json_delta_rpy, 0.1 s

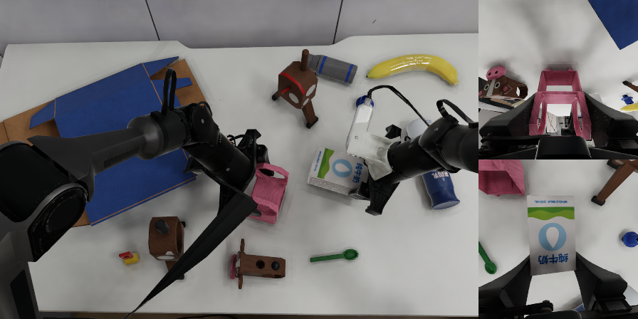R 296 -199 48, 13 37 -92, 95 -32 0, 61. L 263 -13 71, -15 -48 -86, 96 -30 -1, 74. Camera -11 -21 851, 40 5 -92, 1 -100 -5

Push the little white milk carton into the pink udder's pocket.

{"right": {"position": {"x": -14.4, "y": 2.8, "z": 2.4}, "rotation": {"roll": -1.9, "pitch": 0.6, "yaw": -0.1}, "grip": 0.21}, "left": {"grip": 0.33}}
